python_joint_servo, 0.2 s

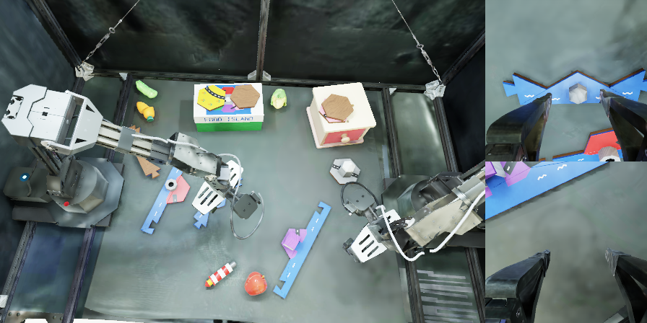R joints 38 -20 57 -19 47 102, -100 -269 60, 11 24 -96, 64 -76 -12, 60. L joints 0 14 21 -1 53 35, 2 89 37, 0 -3 -100, -81 58 -2, 52. Camera -271 19 890, 41 1 -91, 5 -100 1
right.servo_j([0.659, -0.347, 0.999, -0.338, 0.812, 1.784])
right.gripper.move(0.060)
left.servo_j([0.001, 0.241, 0.363, -0.019, 0.921, 0.616])
left.gripper.move(0.052)

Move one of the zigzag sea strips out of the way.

left.servo_j([-0.002, 0.269, 0.382, -0.019, 0.902, 0.614])
left.gripper.move(0.051)
